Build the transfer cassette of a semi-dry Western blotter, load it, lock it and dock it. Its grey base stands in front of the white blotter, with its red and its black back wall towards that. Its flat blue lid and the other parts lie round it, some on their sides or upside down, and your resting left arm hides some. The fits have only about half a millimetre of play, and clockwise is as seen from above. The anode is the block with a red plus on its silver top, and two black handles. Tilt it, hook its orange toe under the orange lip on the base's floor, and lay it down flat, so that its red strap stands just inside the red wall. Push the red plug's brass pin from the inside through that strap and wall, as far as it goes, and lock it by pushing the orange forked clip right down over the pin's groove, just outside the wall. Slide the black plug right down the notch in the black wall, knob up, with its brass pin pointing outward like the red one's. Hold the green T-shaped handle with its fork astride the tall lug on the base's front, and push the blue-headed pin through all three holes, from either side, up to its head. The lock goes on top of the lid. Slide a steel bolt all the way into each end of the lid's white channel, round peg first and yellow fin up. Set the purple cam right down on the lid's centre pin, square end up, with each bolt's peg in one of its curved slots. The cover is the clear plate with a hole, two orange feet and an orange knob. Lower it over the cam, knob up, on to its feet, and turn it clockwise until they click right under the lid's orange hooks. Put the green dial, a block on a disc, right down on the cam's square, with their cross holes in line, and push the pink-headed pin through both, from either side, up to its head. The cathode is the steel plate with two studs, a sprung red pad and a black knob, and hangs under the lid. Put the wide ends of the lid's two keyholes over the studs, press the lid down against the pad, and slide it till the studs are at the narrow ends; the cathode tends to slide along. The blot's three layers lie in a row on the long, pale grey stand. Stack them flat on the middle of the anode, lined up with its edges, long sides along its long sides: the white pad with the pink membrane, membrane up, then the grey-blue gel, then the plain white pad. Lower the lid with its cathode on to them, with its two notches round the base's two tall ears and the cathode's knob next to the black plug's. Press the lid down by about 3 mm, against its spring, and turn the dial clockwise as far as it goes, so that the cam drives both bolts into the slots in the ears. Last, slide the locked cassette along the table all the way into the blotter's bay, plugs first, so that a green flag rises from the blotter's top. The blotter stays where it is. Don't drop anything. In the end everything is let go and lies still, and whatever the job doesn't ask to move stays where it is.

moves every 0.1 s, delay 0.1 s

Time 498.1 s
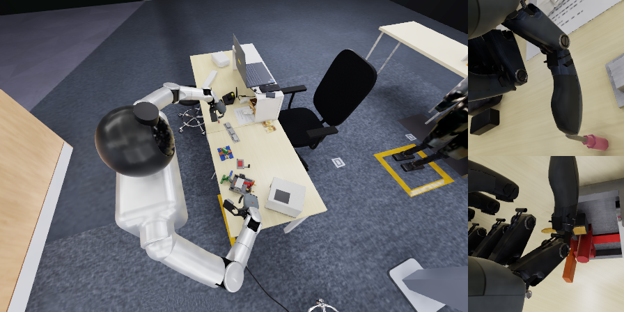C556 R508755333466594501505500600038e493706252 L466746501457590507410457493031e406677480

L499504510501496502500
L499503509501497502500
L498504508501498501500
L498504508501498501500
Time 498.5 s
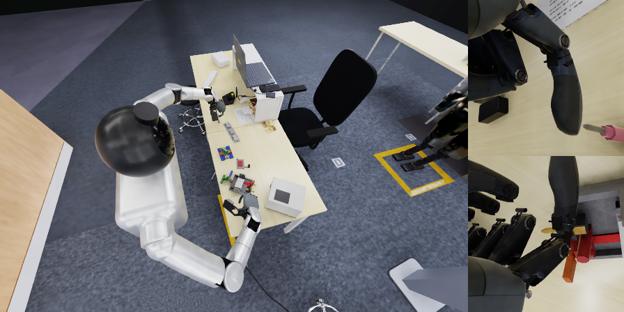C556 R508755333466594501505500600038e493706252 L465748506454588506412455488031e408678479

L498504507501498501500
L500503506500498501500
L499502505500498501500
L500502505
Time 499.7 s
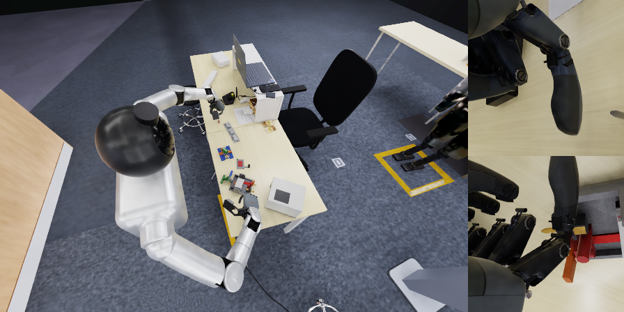C556 R508755333466594501505500600038e493706252 L463750512450587504414452481031e413679477

L500501502
L499502503
L500502502500499500500
L500501502
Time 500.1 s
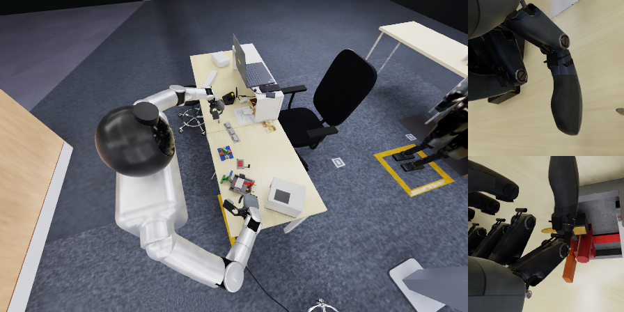C556 R508755333466594501505500600038e493706252 L462751513450586504415451480031e415679477

L500501502501499501500
L500502503
L500502502
hold
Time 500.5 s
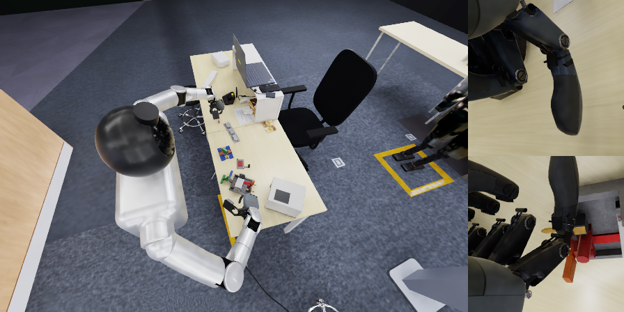C556 R508755333466594501505500600038e493706252 L462751514449586504416450478031e416679476

hold
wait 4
L504502499504501494500
L507505498509502487500
L503507498510503485500
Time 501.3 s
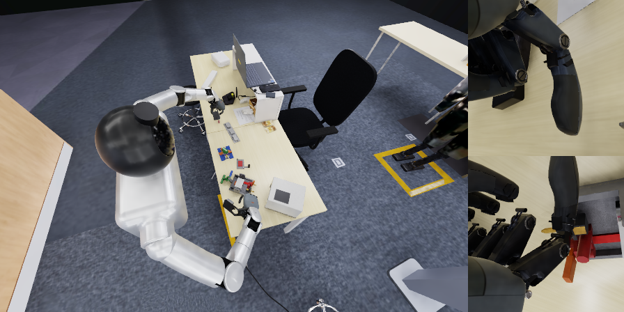C556 R508755333466594501505500600038e493706252 L465752514455589509412458477031e413680477

L501508497510503486500
L503508497510502486500
L503508497510502486500
L503510497510503487500
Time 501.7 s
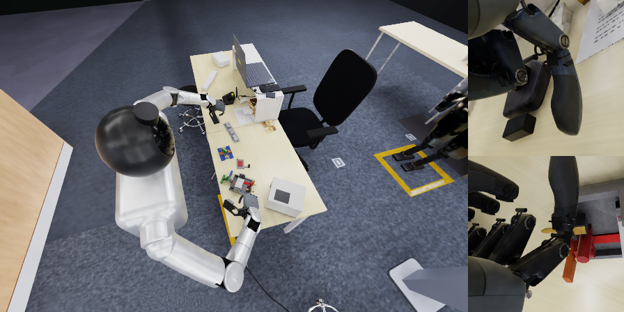C556 R508755333466594501505500600038e493706252 L468754513477594526404483476030e402683478

L503512496510503488500
L501508497505501493500
L499510497
L500510500501500499500
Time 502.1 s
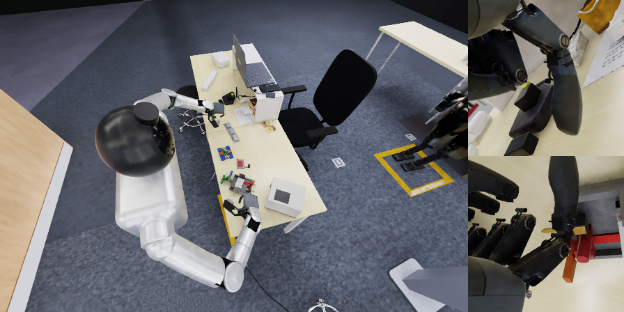C556 R508755333466594501505500600038e493706252 L469758512491593536402499478030e398686477

L500511499
L499510499
L499509499
L499508499
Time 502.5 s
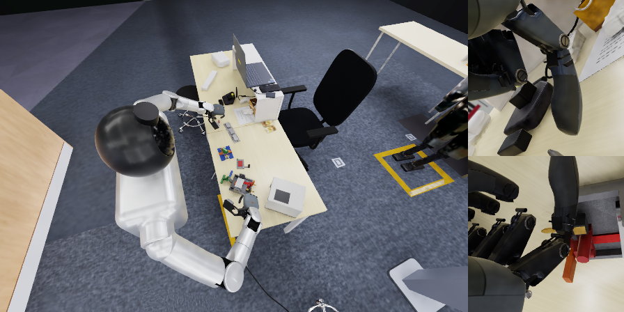C556 R508755333466594501505500600038e493706252 L469761513492592537402500478030e400688475

L499508499
L499508500
L499507500
L500504499
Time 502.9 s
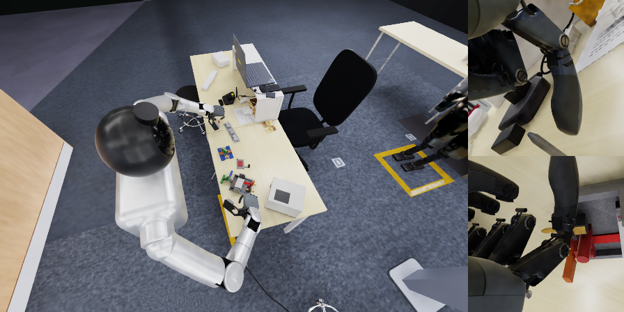C556 R508755333466594501505500600038e493706252 L469765513491592537402500478030e401690474

L500503499
L500504500
L500505500
L501504500
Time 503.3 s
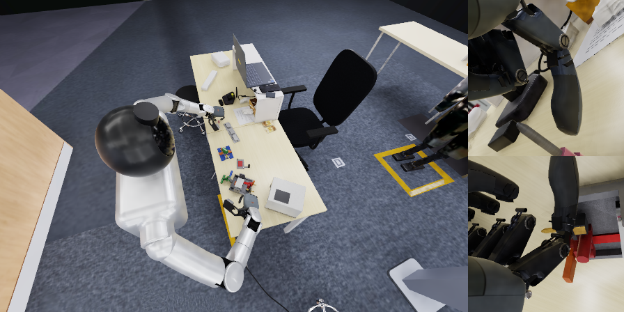C556 R508755333466594501505500600038e493706252 L469766512491592537402499478030e402691473

L500503500
L500503500
L500503500
L500503499
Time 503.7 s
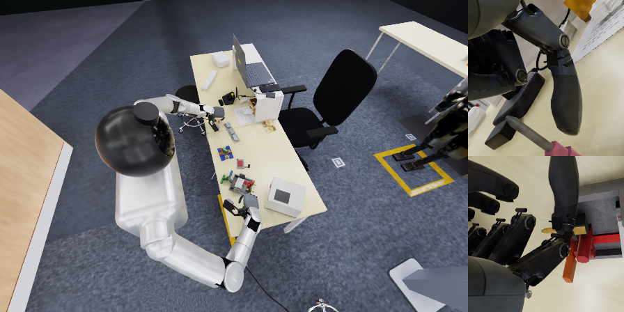C556 R508755333466594501505500600038e493706252 L469768513491592537402499478030e403692472

L500503499
L500504500
L500504500
L500503500
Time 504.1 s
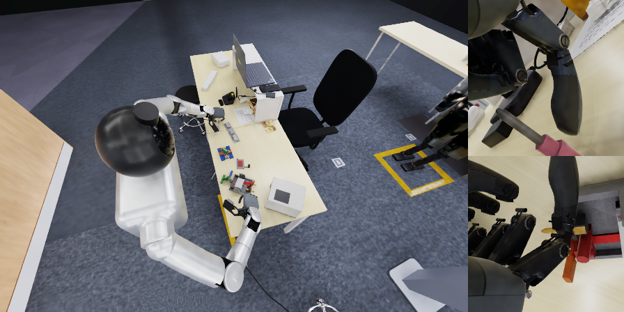C556 R508755333466594501505500600038e493706252 L469769512491592537402499478030e404693471

L500503500
L500503500
L500502499
L500501499
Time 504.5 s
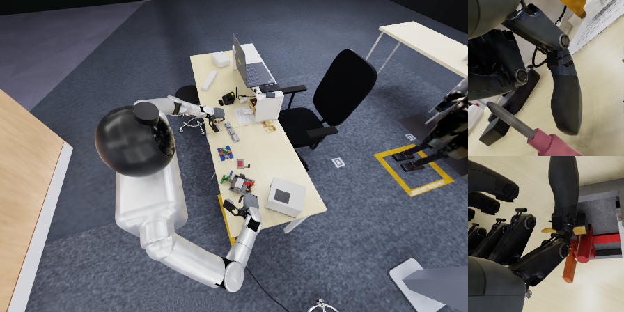C556 R508755333466594501505500600038e493706252 L469770512491592537402499478030e405694471

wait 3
L501501500
hold
L501500501500500499473
L501500501500500499473
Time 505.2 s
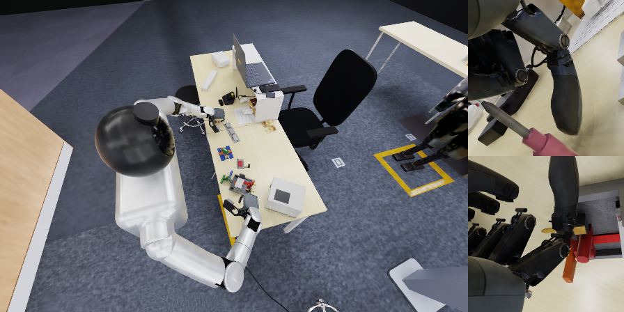C556 R508755333466594501505500600038e493706252 L469770512492592537402500478020e406694470

hold
hold
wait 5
L500490498498500500497
L500479495497500500497
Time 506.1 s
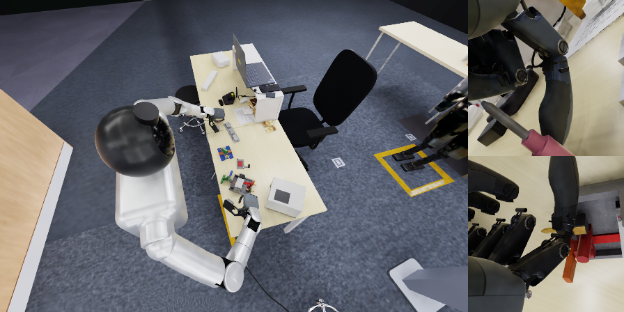C556 R508755333466594501505500600038e493706252 L470770512492593536402500479009e405694471

L498484494495499499497
L497496490493499498497
L498501487491500499497
L498500487491500499497
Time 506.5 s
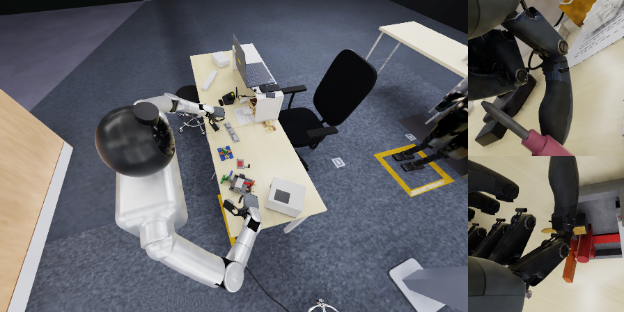C556 R508755333466594501505500600038e493706252 L470765508494596528402500478009e401691474

L499500488492499498497
L498501487491499498497
L498501487491499499497
L498501487492500499497
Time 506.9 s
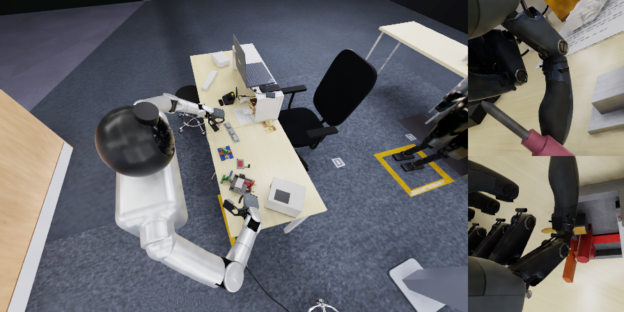C556 R508755333466594501505500600038e493706252 L471765502497599515403501477009e399691474

L498501487491500498497
L498501487491499498497
L499501487491499498497
L499502486491500499497
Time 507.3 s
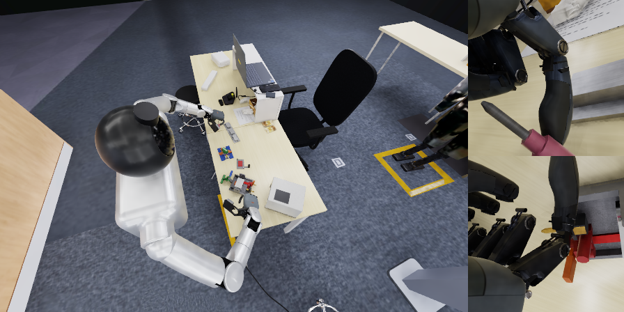C556 R508755333466594501505500600038e493706252 L471765496501600501403501476009e398692473

L499502486491500499497
L499502485491499498497
L499502485491499498497
L499502485491500499497
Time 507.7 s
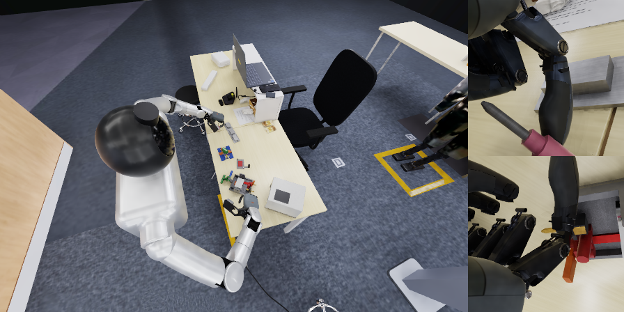C556 R508755333466594501505500600038e493706252 L471765490504599488403501476009e397693473

L499501485491500499497
L499501485491500498497
L499502485491500498497
L499502486492499499497
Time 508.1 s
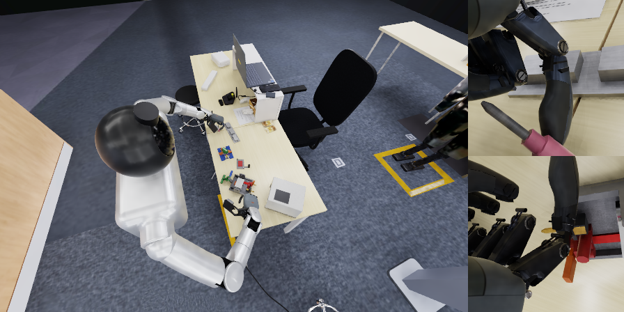C556 R508755333466594501505500600038e493706252 L471765485507597477403501476009e396694472

L499502492495499500497
L499503492495500499497
L499503491494500499497
L499503491494500499497
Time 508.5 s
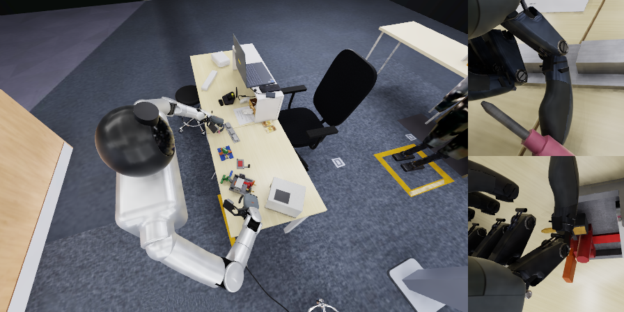C556 R508755333466594501505500600038e493706252 L472766480509594467403501475009e396695471

L499503492495499499497
L499503492495499500497
L499503493495500500497
L499502495497500500497
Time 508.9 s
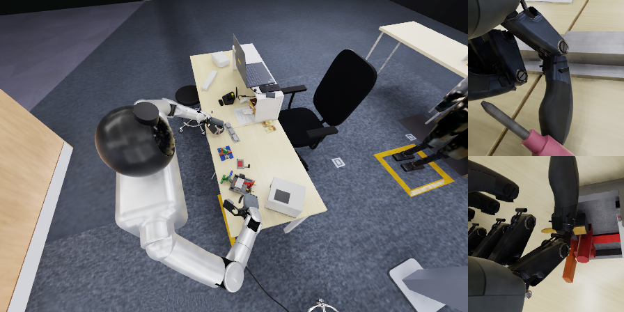C556 R508755333466594501505500600038e493706252 L472767477511591460403500475009e396697469

L500503497
L499505499
L499505500
L500504500
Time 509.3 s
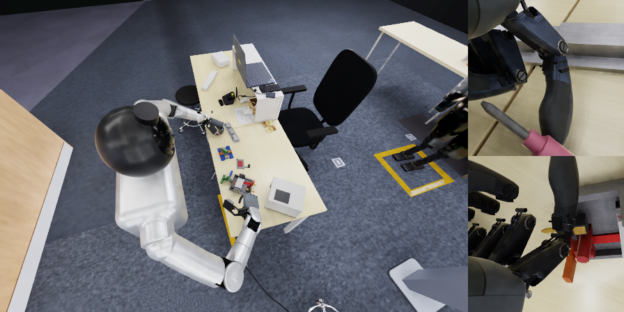C556 R508755333466594501505500600038e493706252 L472768476511590459403500474009e397698469

L500504499
L500504499
L499504500
L499503501501500500497
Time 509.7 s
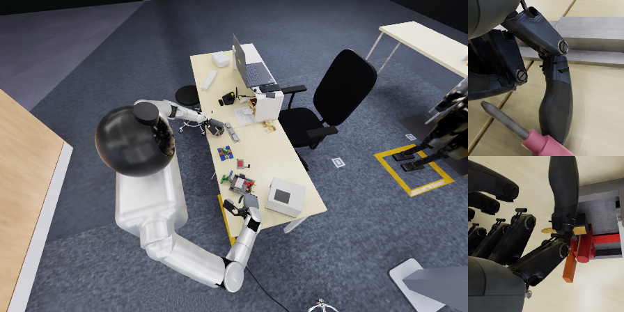C556 R508755333466594501505500600038e493706252 L472769476511590459403500474009e398698468

L499503502503500501497
L499503502503500501497
L499502501504500501497
L499502502505500502497
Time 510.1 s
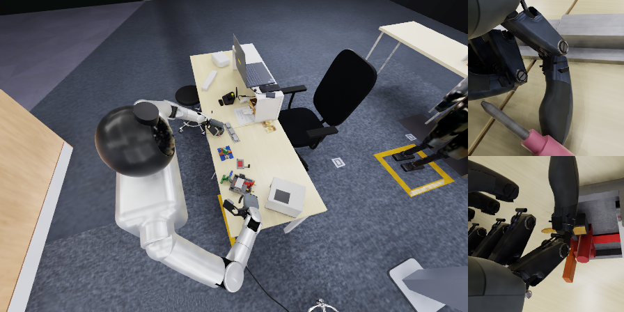C556 R508755333466594501505500600038e493706252 L472770476511592462403500474009e398699468

L497503502505501502497
L496504503506500502497
L496504504506500503497
L494505503506500503497
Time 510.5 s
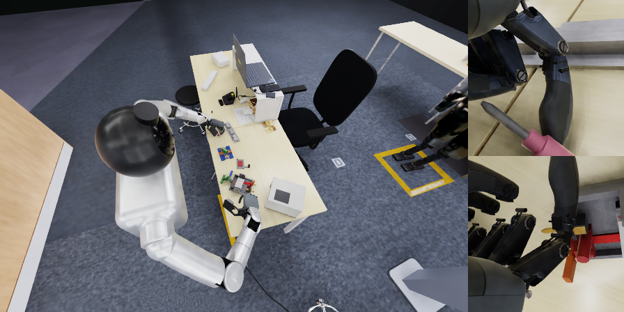C556 R508755333466594501505500600038e493706252 L473770477510594468403502474009e398698468

L494505503504500503497
L494505502
L494505501
L493505501
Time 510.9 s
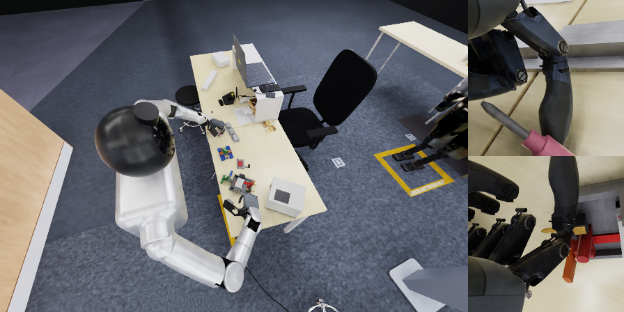C556 R508755333466594501505500600038e493706252 L473770477509595472403502474009e397698468

L493505501
L494505501
L494505501
L494505501
L494504499498500502497
L495504498495500502497
L496503497495500501497
L497503496495500501497
L498502495495500501497
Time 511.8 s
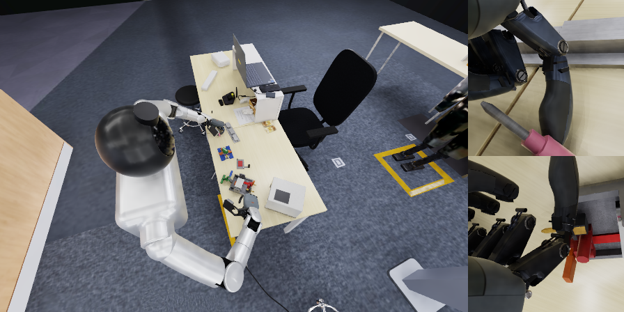C556 R508755333466594501505500600038e493706252 L472770477510594466403501474009e398698468

L499502496495500501497
L499502496496501501497
L499503497496500500497
L499503496495500499497
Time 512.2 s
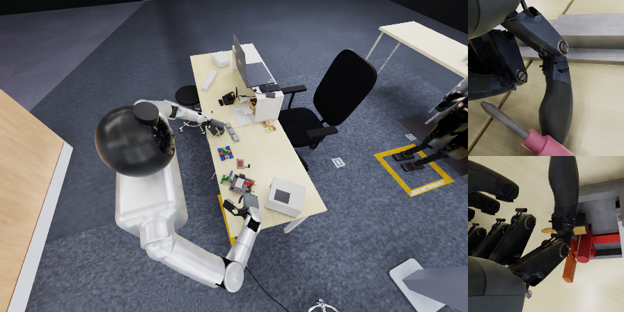C556 R508755333466594501505500600038e493706252 L472770476510591460403499475009e399699468

L498503497496500500497
L498503498498500501514
L498503498499500501511
L498503498500500501506
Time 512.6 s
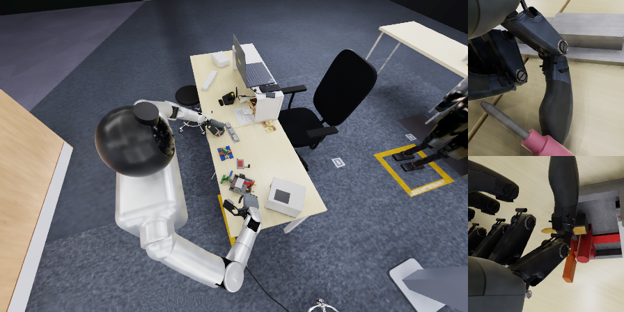C556 R508755333466594501505500600038e493706252 L472770476511589457403500474010e400699467

L498503498
L498502499
L498502499
L499502500501500501500
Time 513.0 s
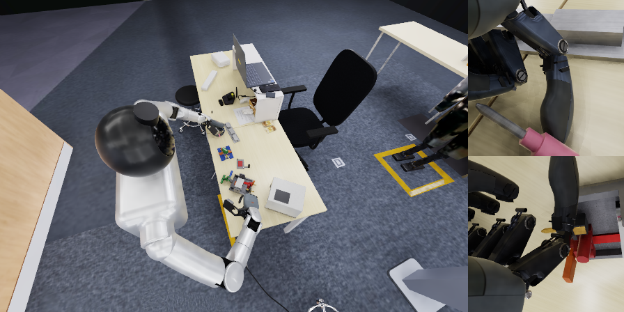C556 R508755333466594501505500600038e493706252 L472771475511589457403499474010e400700467

L499502502502500501500
L499502502503501501500
L499502503504500501500
L500502504504500501500
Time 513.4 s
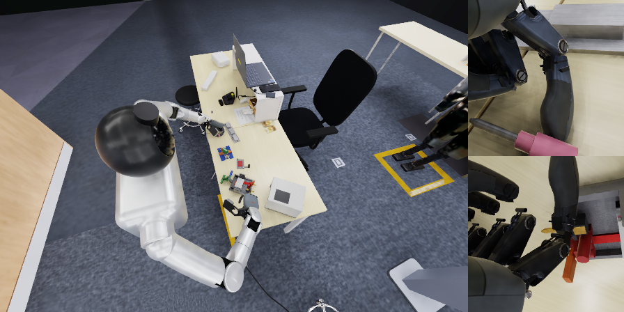C556 R508755333466594501505500600038e493706252 L472772475509591459403499475010e400700467

L499502504504500501500
L499502504503499501500
L499502504
L499502504
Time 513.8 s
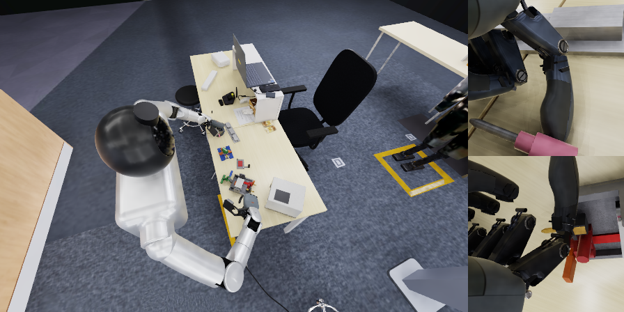C556 R508755333466594501505500600038e493706252 L472772475509592461403499476011e400699467

L499502504
L498502504
L498502504
L499502504
L499502504
L499500503503499501500
L499498503504499500500
L499497502503499500508
L500497502502499500508
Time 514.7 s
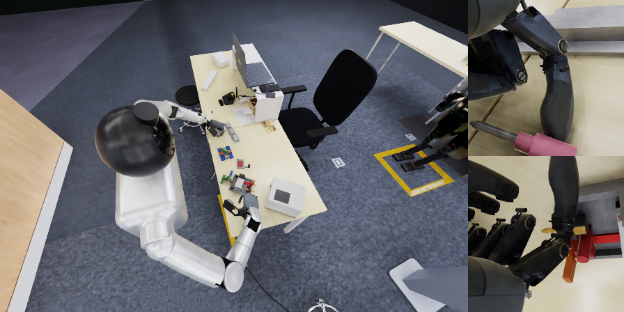C556 R508755333466594501505500600038e493706252 L472772476508593464403499475011e399699467

L501497502501500499514
L500498502501500499512
L500498503501499499508
L501498503501499500505
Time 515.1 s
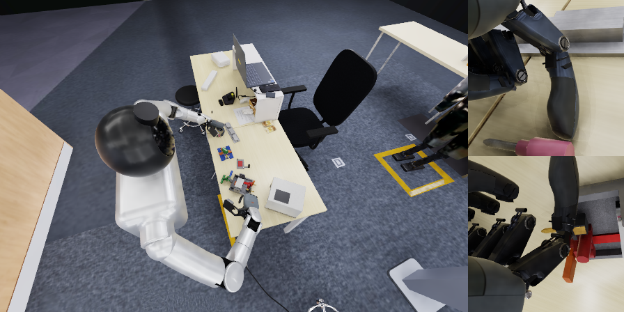C556 R508755333466594501505500600038e493706252 L472771475509593465403500475021e398699468

L501498503
L501499502
hold
hold
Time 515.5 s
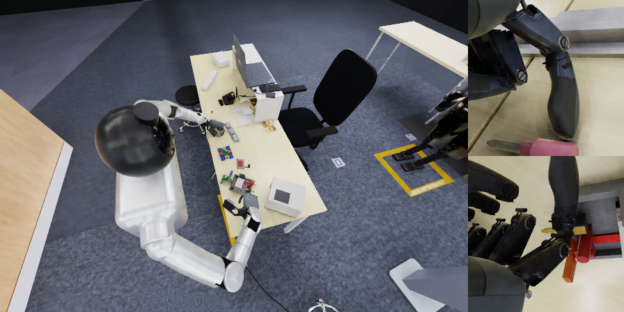C556 R508755333466594501505500600038e493706252 L472771476509594466403499474022e397698468

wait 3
L500499500507499502500
L500499500514497504500
L497500497516498505500
L496501496516498506500
L497501497516497506500
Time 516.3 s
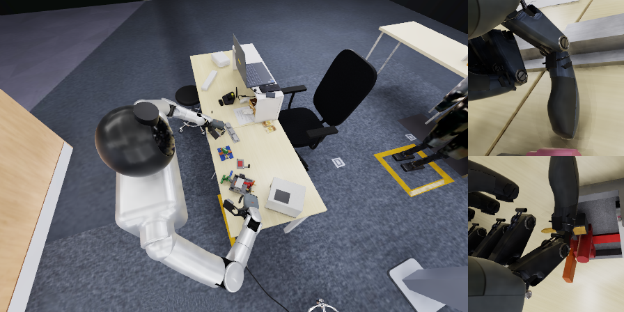C556 R508755333466594501505500600038e493706252 L472770477504599486405500470022e395697469

L498501497516497505500
L498502496515498505500
L497502496515498506500
L499501495508499504500
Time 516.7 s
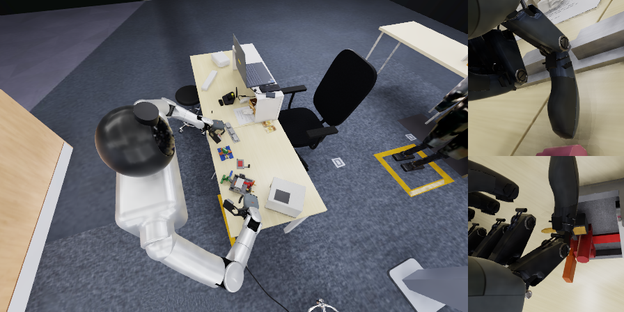C556 R508755333466594501505500600038e493706252 L472771477496599511406500465022e394696470

L501500495
L500501498
L499501498
L499502498
L499502498
L499501498
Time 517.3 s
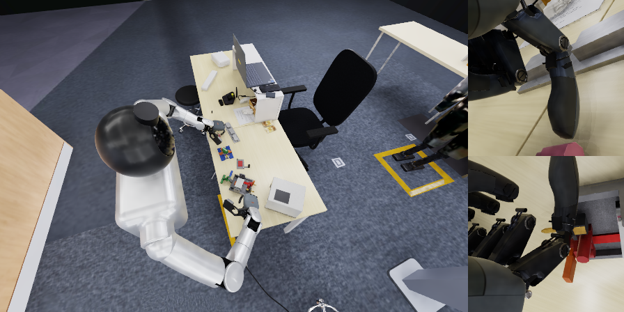C556 R508755333466594501505500600038e493706252 L472771476494599515407500464022e394697469

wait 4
L500502500
L500503500
L500503500
L501502500
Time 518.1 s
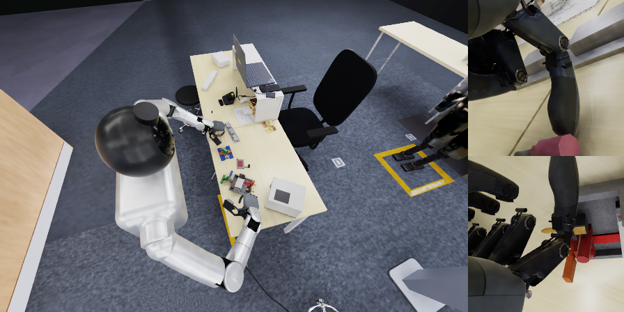C556 R508755333466594501505500600038e493706252 L471771476494599515407499464022e395697469

L501503500
L500500500
hold
hold
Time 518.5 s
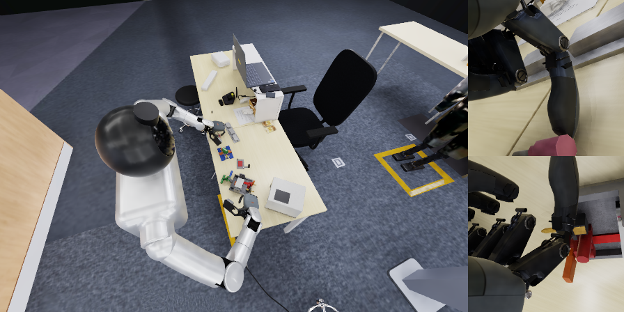C556 R508755333466594501505500600038e493706252 L472772476494599515407500464022e395697469

hold
hold
L501500501500500500475
L501500500500500500475
L501499500500500500495
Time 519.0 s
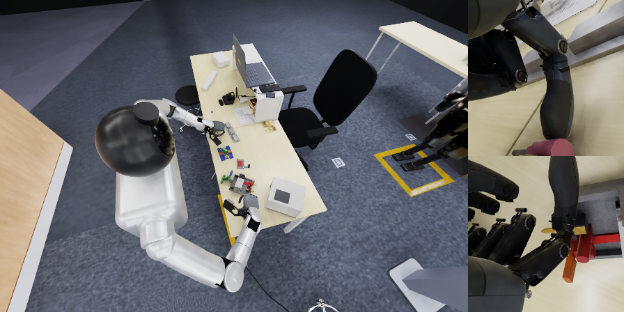C556 R508755333466594501505500600038e493706252 L471772476494599515407499464010e395697469

L501499500500500500495
L501499500500500500495
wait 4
L500488500
L499476500
L499473495500507503495
L498476488500514507495
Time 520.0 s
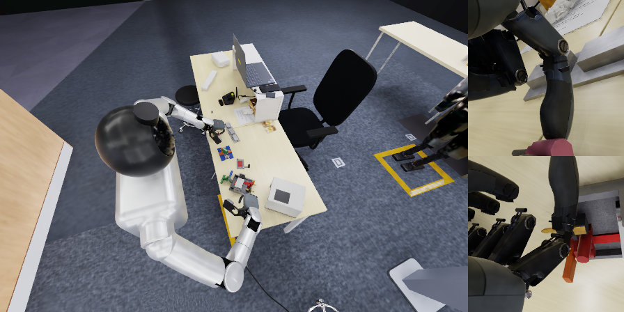C556 R508755333466594501505500600038e493706252 L472766474493599514406498467010e394694471

L500479484500516508495
L500481484500516508495
L500483483499517508495
L500483483499517508495
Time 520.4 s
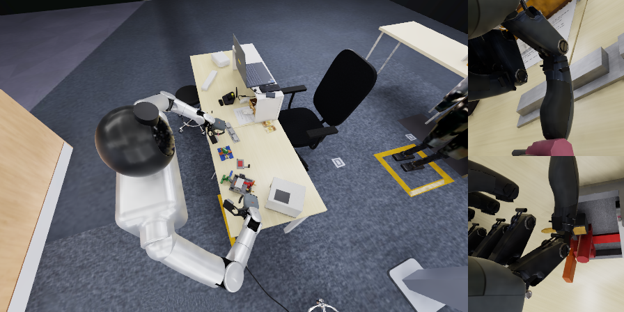C556 R508755333466594501505500600038e493706252 L471758467484597516402485490010e395688475

L501482483500516508495
L501482483500516508496
L501483483500517508496
L501483483499517508496
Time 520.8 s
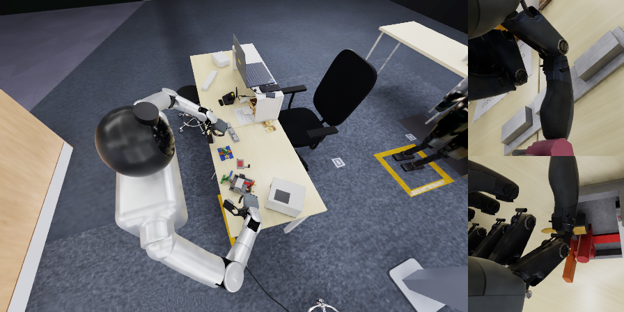C556 R508755333466594501505500600038e493706252 L470752460476595519404474511010e399685477

L502483481499516508496
L502483481500516508496
L502483480499517508496
L502482481499517508496
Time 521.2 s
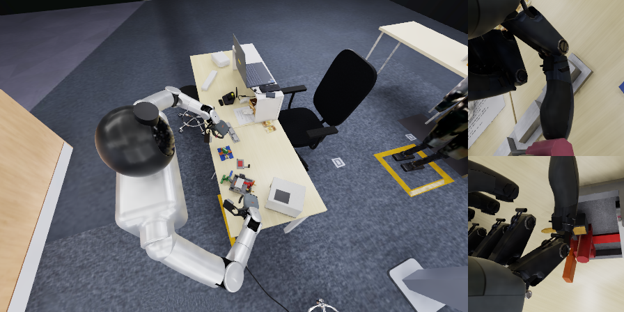C556 R508755333466594501505500600038e493706252 L469745451468591526416460537010e406682478

L502483481499517508496
L502483480499517508496
L502490489500510504496
L503496497e503503498
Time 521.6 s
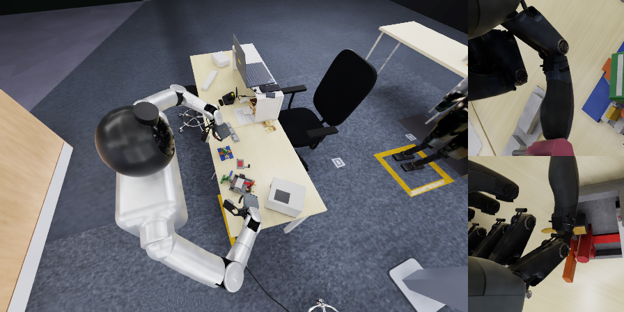C556 R508755333466594501505500600038e493706252 L469738444464588532432452555010e415679477

Le498505498
hold
hold
hold
